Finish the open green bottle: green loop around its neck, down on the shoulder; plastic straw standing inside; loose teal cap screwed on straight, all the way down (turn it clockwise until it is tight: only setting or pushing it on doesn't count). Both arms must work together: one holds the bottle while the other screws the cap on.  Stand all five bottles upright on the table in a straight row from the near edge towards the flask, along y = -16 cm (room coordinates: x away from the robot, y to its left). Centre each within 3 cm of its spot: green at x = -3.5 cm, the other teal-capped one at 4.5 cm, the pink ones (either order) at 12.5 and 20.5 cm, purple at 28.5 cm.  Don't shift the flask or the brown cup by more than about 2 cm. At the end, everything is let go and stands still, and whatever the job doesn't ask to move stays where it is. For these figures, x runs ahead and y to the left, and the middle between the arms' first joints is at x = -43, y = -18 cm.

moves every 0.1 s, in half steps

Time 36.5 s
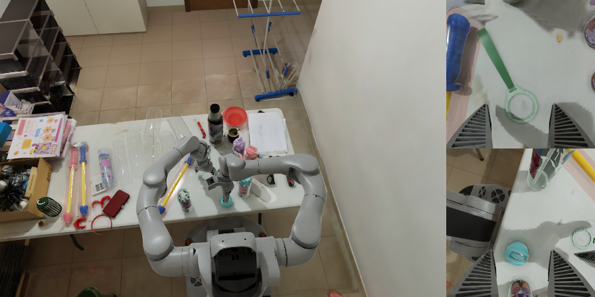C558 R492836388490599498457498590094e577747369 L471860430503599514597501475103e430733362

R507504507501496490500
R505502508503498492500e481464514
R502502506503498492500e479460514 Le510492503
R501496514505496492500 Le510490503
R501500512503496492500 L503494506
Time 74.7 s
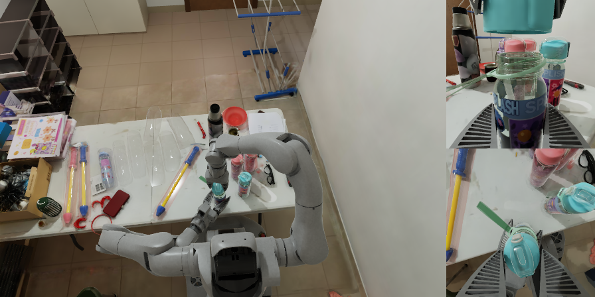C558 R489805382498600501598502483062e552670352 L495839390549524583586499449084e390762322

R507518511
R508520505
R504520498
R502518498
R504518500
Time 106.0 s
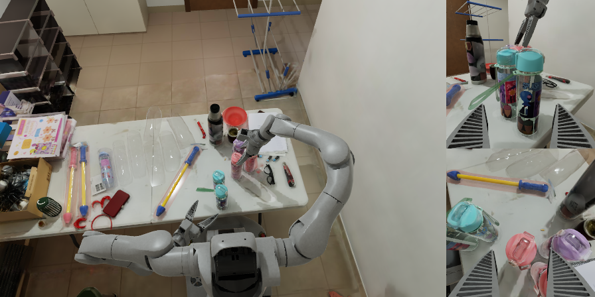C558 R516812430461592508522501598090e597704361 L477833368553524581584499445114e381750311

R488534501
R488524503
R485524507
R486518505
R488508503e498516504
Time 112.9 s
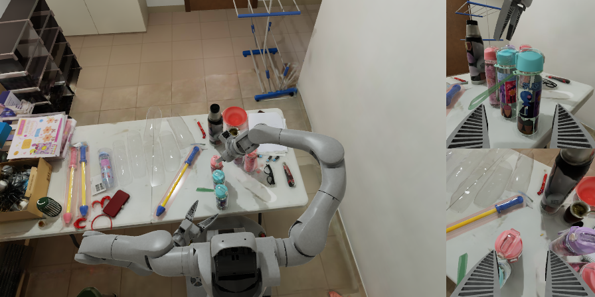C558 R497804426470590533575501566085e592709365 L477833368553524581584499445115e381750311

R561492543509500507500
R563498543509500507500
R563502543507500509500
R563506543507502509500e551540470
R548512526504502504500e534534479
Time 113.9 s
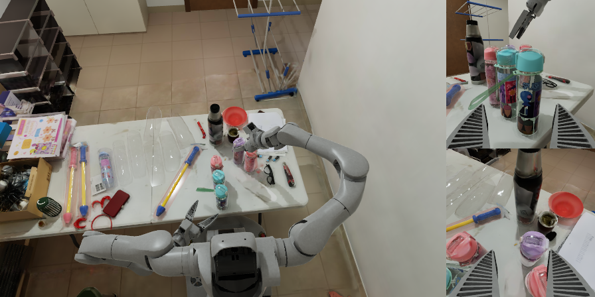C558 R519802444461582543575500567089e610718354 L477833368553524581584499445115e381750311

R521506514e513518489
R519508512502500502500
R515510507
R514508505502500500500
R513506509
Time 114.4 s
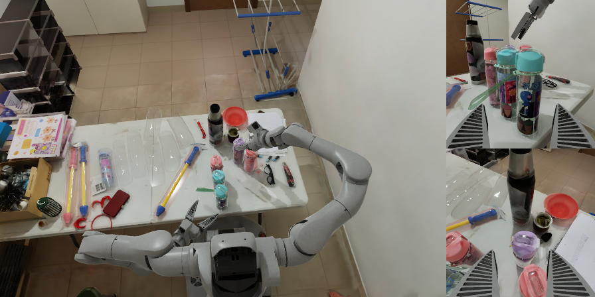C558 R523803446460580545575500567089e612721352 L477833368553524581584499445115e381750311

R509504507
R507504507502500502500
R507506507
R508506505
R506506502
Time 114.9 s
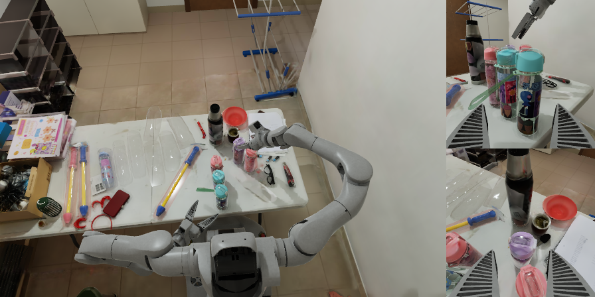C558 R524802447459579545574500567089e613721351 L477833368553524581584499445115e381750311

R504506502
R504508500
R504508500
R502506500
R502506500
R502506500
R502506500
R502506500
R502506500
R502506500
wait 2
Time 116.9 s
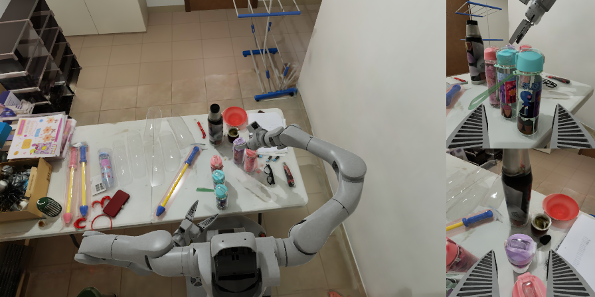C558 R522809452460579546575500567089e609724354 L477833368553524581584499445115e381750311

R476546520
R476544518
R481534514
R485526511
R492516505e492518505
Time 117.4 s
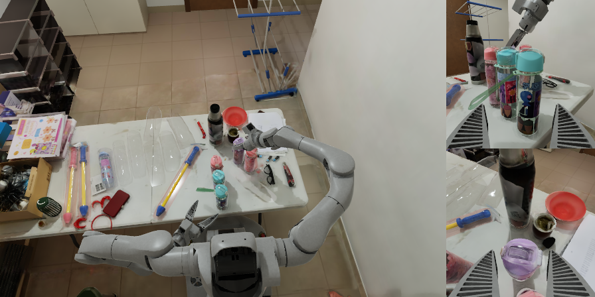C558 R517817456459579545574500567089e604728359 L477833368553524581584499445115e381750311

R496508502e496514502
R500506498498500500494
R504502500500500500494
R500500500500500500488
R498498498500500500488
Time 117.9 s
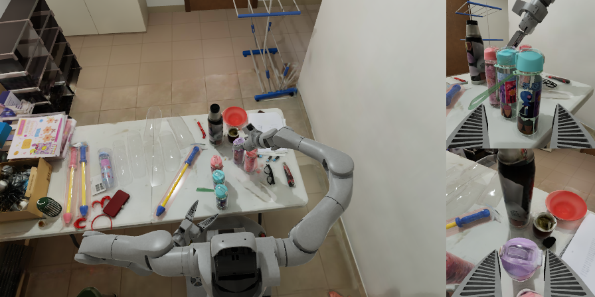C558 R518819456459579545575500567076e604729359 L477833368553524581584499445115e381750311

R498496500500500500488
R498496500500500500488
R498496500500500500488
R498496500500500500488
R498496500500500500488
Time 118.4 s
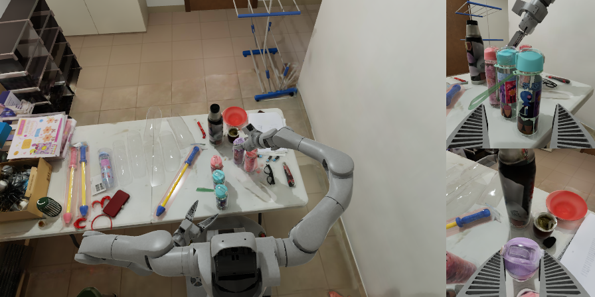C558 R517819456459579545574500567060e604729359 L477833368553524581584499445115e381750311

R498496500500500500494
R498496502500500500494
R498482502500500500494
R500470500500500500504
R500460504
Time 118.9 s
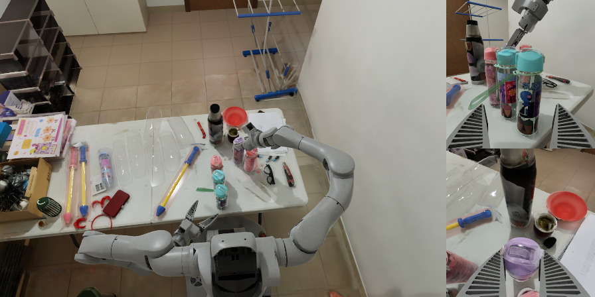C558 R517816456459580545574501567060e604728359 L477833368553524581584499445115e381750311

R500458504
R500472504
R500486504
R502494502
R500494502
R500496502
R500496502
R500496502
R500496502
R500496502
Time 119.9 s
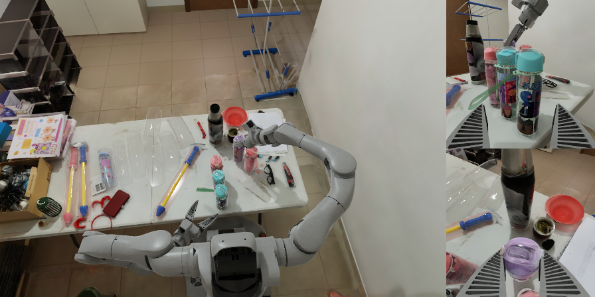C558 R517812456459580545574500567060e604726359 L477833368553524581584499445115e381750311

hold
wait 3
R496500502
R490500503
R469502511500504500500
R450504518500506500500
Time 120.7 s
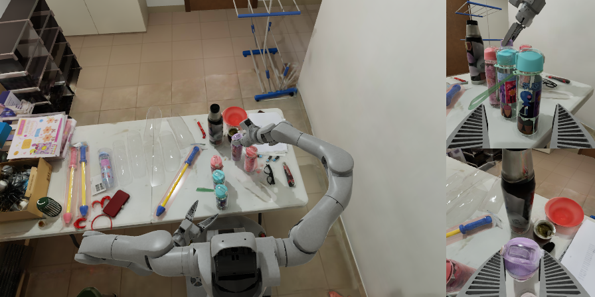C558 R513811458460579546576500565060e601726361 L477833368553524581584499445115e381750311

R434510517500504500500
R428510520500506500500
R445508514
R445508516500502502500e452522522
R436510521500506502500e442526523
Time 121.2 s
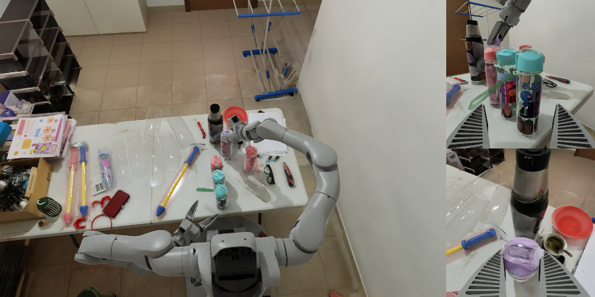C558 R498810464462579549579500562060e589728368 L477833368553524581584499445115e381750311

R453520508
R449520506498502498500
R438514517498504498500
R441518511498504500500
R457524507
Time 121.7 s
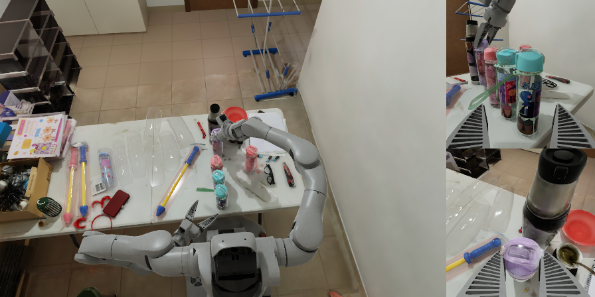C558 R485813467464579549581500559060e575731372 L477833368553524581584499445115e381750311

R480528502
R490526501e490526499
R496522500e496524498
R502526496
R504518496
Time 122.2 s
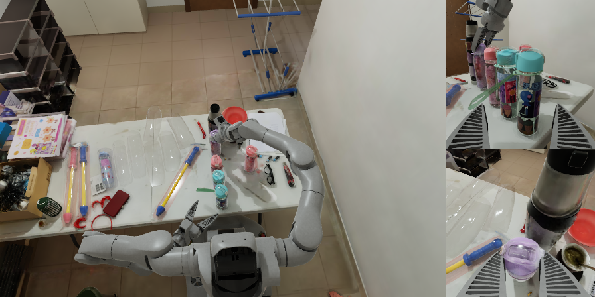C558 R483817468464579549581500559060e572735372 L477833368553524581584499445115e381750311

R500512498
R500508498500500500524
R500508498500500500524
R500506500500500500516
R502506500
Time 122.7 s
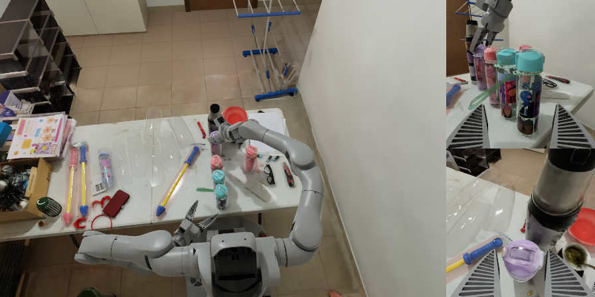C558 R483817468464579549581500559082e572735372 L477833368553524581584499445115e381750311

R502506500
R500506500
R500506500
R502502498
R502498496
R511480485
R518462475
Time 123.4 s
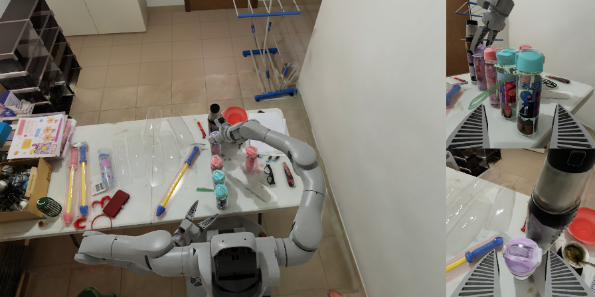C558 R484815465464579549581501559083e575734371 L477833368553524581584499445115e381750311

R531448466
R539442461
R553454462498498498500
R563468467
R552482474498500498500e544500482
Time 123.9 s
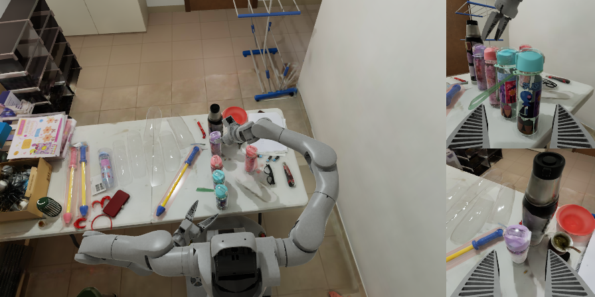C558 R495803456464580548580500560083e589728368 L477833368553524581584499445115e381750311

R554492476496498498500e540506481
R565510467494496496500
R569512468494496496500
R567504469496496496506
R571504470496496496506
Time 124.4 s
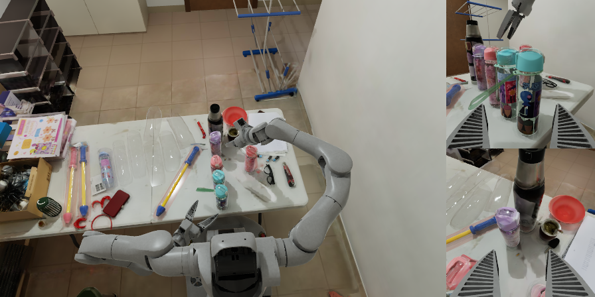C558 R510802449465583544578500562086e600728362 L477833368553524581584499445115e381750311

R571506470494496498500
R575508470494498496500
R575506468496498496500e541510467
R567506469496496496500e537512467
R542514477494498498500
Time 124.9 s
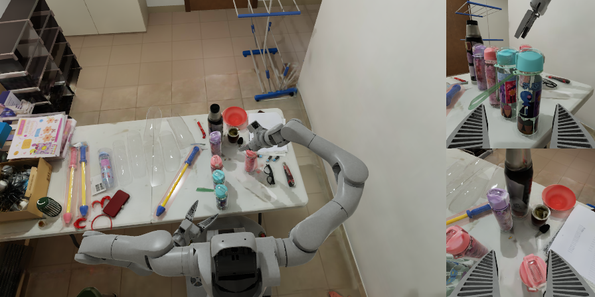C558 R526802442466585540576500564087e610728354 L477833368553524581584499445115e381750311

R534514481
R534508481496498498500
R536508481
R529502486
R521500490498498500500
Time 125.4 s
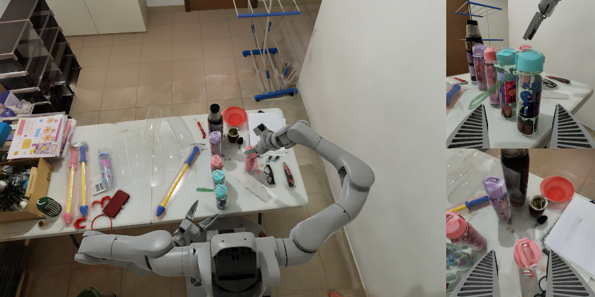C558 R534804438467586538576500565087e613728350 L477833368553524581584499445115e381750311

R517500493
R514502495
R514502495
R513502493500498498500
R513502493
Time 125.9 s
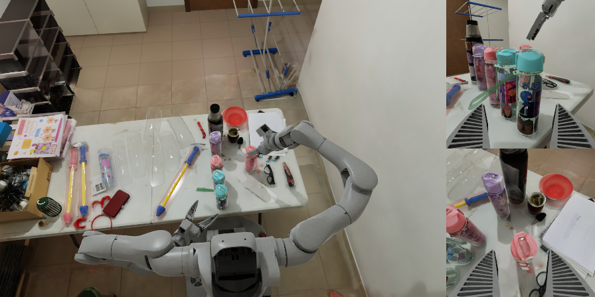C558 R537804437467587537575500566087e615728348 L477833368553524581584499445115e381750311

R508500495
R506500497498498500505
R506500497498498500505
R506500498e502488496
Re502490496
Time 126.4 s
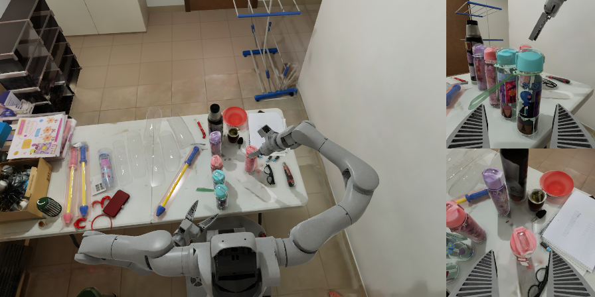C558 R539804436468588536575501567091e616727348 L477833368553524581584499445115e381750311

R498496506
R496498504
R496500502
R496500502
hold
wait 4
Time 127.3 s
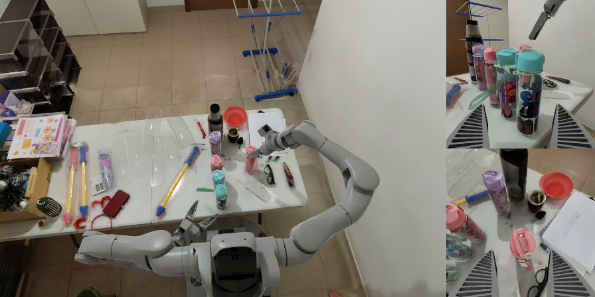C558 R539803436467587536575500567091e616727348 L477833368553524581584499445115e381750311

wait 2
R500504500
R498506502
R495518508
R493532513
R489546515
R485552517
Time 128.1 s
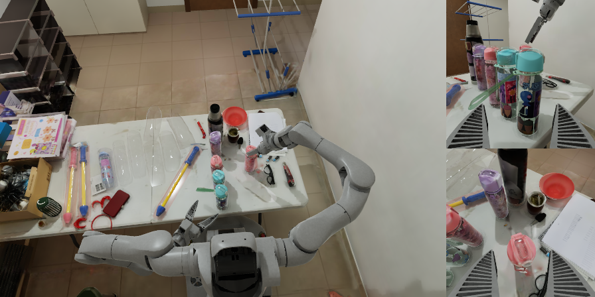C558 R536808440467587537575500567091e614729350 L477833368553524581584499445115e381750311

R485554515
R485550513
R489542507
R492534503
R496522500498500500496
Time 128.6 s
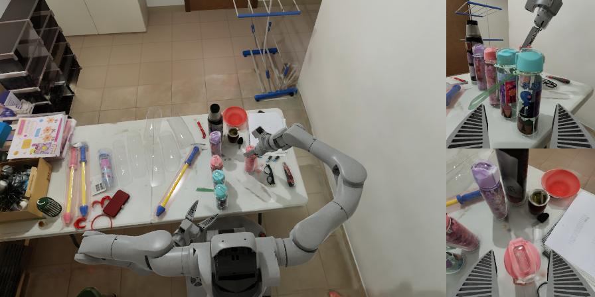C558 R533817444467587537574500567091e611732353 L477833368553524581584499445115e381750311

R500514498
R502510498498500500488
R502510498498502500488
R504508496500502500488
R504508496500500500488
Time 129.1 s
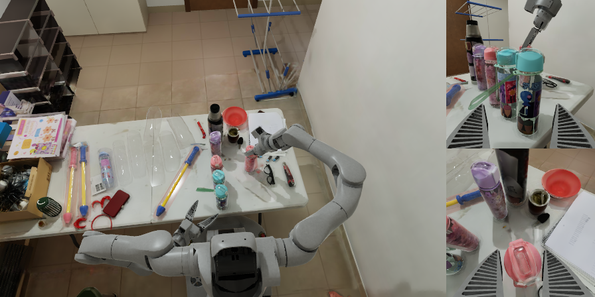C558 R533817444466587537574500567069e610732353 L477833368553524581584499445115e381750311

R504508496498500498488
R502508496498500498488
R504508494498502500488
R506508495498502500488
R506508495498500498494
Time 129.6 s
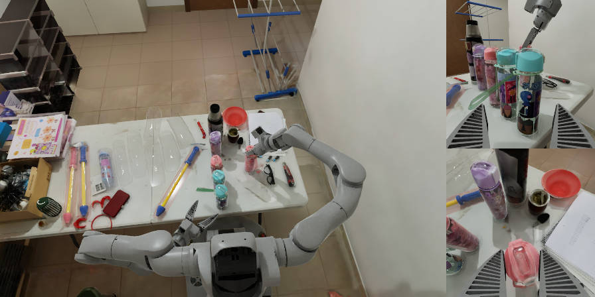C558 R533817444466587537575500567059e610732353 L477833368553524581584499445115e381750311

R504508494498500498494
R504494494498500498494
R504480494498500500504
R504468498
R502462500
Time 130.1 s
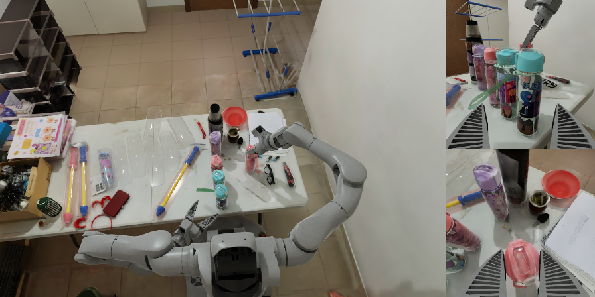C558 R533814443467587536574501567059e610731353 L477833368553524581584499445115e381750311

R502476498
R504490500
R504496498
R502498498
hold
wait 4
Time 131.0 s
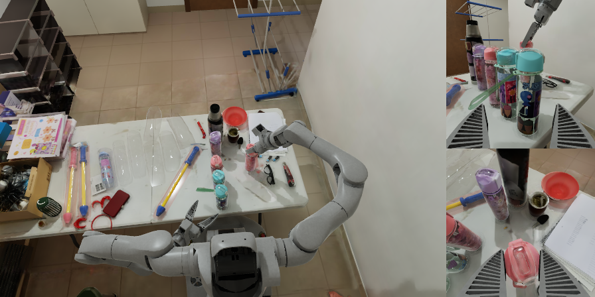C558 R533812443466587536574501567059e610730354 L477833368553524581584499445115e381750311

hold
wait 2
R496498502
R490498501
R461500505500502498500
R437500509
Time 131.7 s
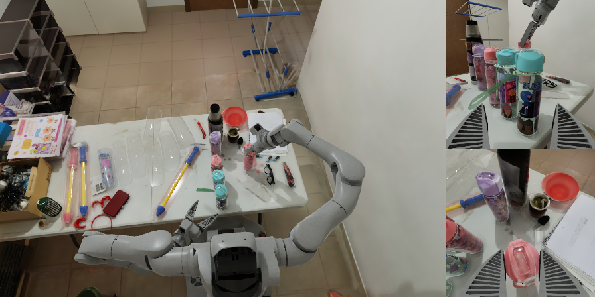C558 R529811444468587536575500566059e608729356 L477833368553524581584499445115e381750311

R451502506
R449504506500502502500
R437504509
R427504510502502500500
R425506510e449518530
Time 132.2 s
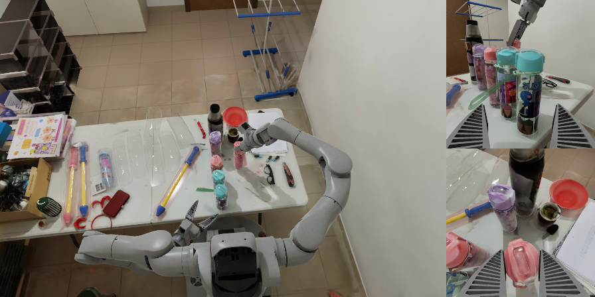C558 R514810447468587538577500564059e598730363 L477833368553524581584499445115e381750311

R421506508500502500500e443520529
R432516498
R430514496
R424508500500502502500
R436508499
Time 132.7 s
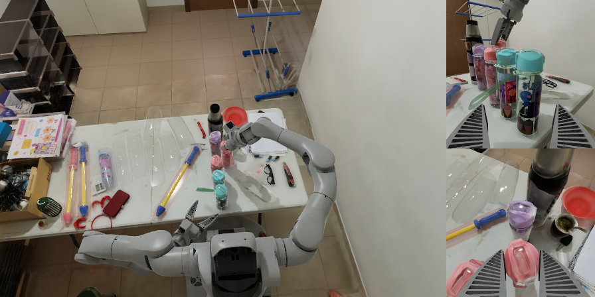C558 R497811448469587538578500563059e585732369 L477833368553524581584499445115e381750311

R440512497
R436514495
R446520494
R462524495e467526505
R484526497e482528501
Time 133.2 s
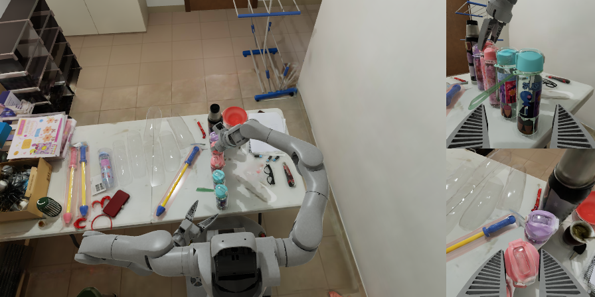C558 R485814447468587539578501563059e577735371 L477833368553524581584499445115e381750311

R497532494
R502528496
R500518498
R498514498
R498510498
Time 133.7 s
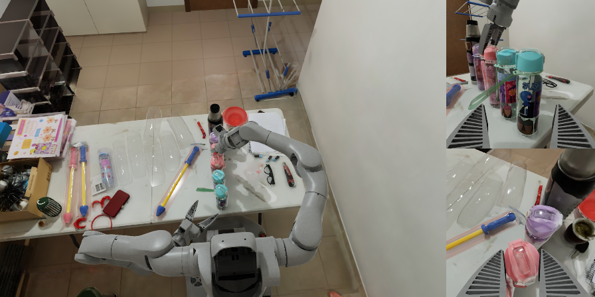C558 R486817447469587538578500563059e576737371 L477833368553524581584499445115e381750311

R498508498500500500525
R498508500500500500525
R498508500500500500516
R498508498
R498508498
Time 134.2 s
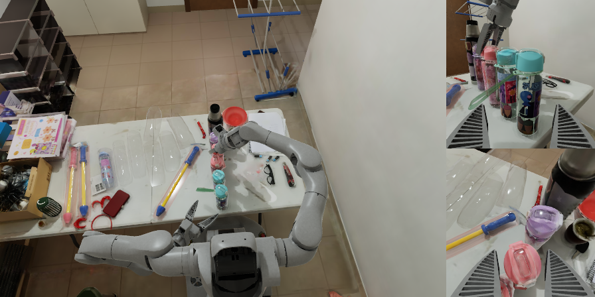C558 R485817447469587538578500563082e576737371 L477833368553524581584499445115e381750311

R498508500
R498508500
R500504496
R502500494
R509482489
R513462483
R524444476
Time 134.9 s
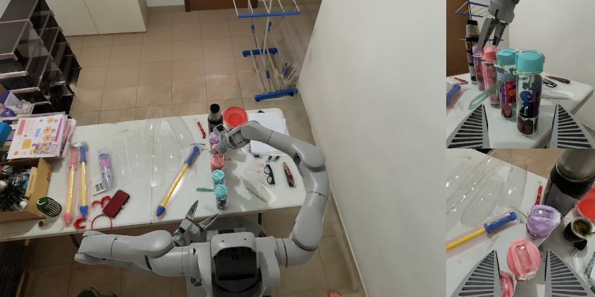C558 R487812444469587538578501563082e580735370 L477833368553524581584499445115e381750311

R533438471
R546446474
R558458477
R543478486
R545486486
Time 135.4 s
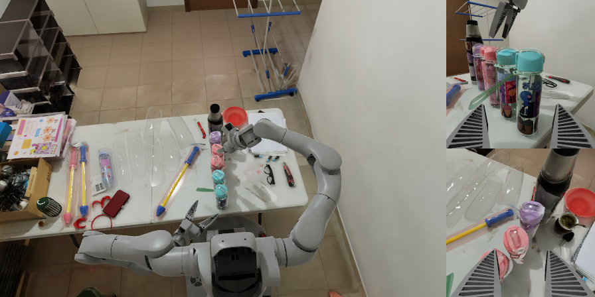C558 R498802438469587538578501563082e591730367 L477833368553524581584499445115e381750311

R550488480
R549490484
R541492487
R535494489
R527496488
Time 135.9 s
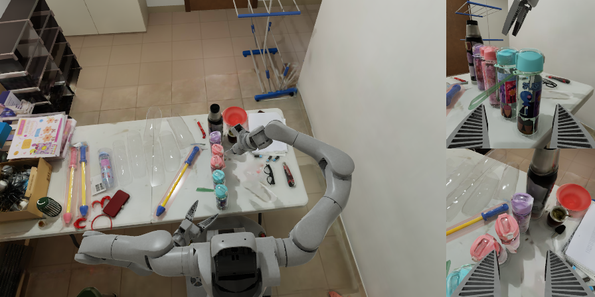C558 R508799434469587538578500562082e599729362 L477833368553524581584499445115e381750311

R521496490
R515498491
R511498493
R508498495
R508498495
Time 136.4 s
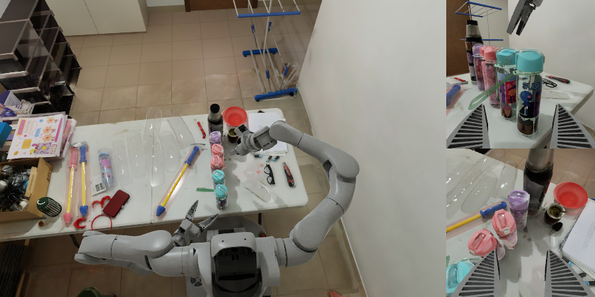C558 R512798433469587538578500562082e602729360 L477833368553524581584499445115e381750311

R509498493
R508500495e509488493
R504500496e506488495
R504498500
hold
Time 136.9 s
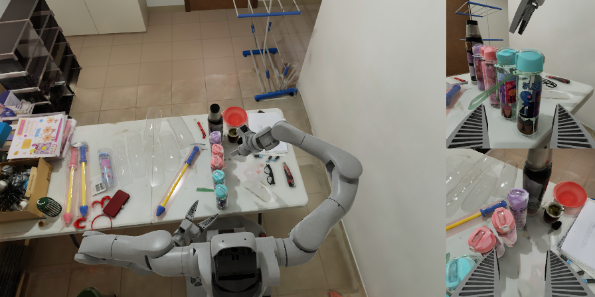C558 R514798432469587538578500563082e604727359 L477833368553524581584499445115e381750311

hold
hold
hold
hold
hold
hold
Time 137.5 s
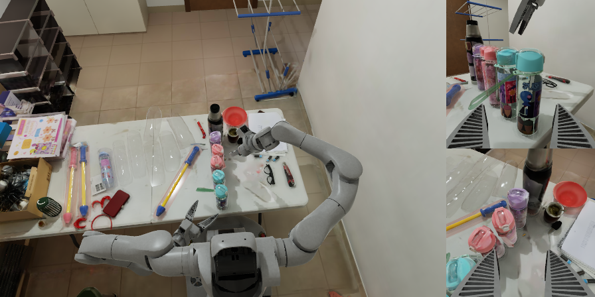C558 R514798432469587538578500563082e604727359 L477833368553524581584499445115e381750311

hold
hold
hold
hold
hold
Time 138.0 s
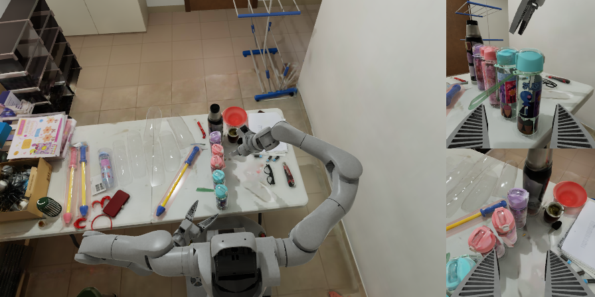C558 R514798432469587538578500563082e604727359 L477833368553524581584499445115e381750311

hold
hold
hold
hold
hold
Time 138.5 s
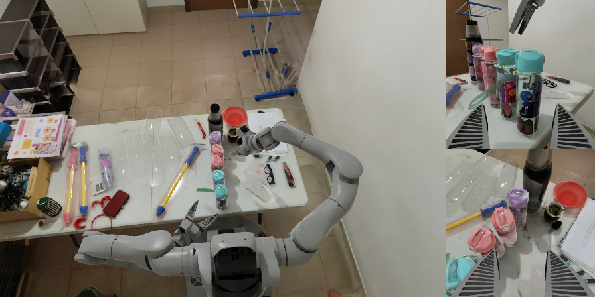C558 R514798432469587538578500563082e604727359 L477833368553524581584499445115e381750311

done
